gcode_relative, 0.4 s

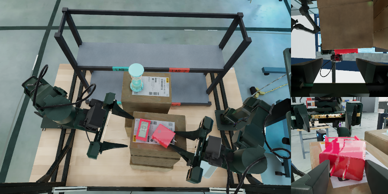R -222 -57 504, 35 94 -3, 94 -35 -1, 36. L -201 86 516, -18 -96 -23, 98 -19 0, 80. Camera -331 45 1028, 43 -2 -90, 0 -100 3

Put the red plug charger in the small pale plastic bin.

T1 G91 G1 X-4.6 Y-11.8 Z16.0 A0.0 B0.1 C0.7 S18.4
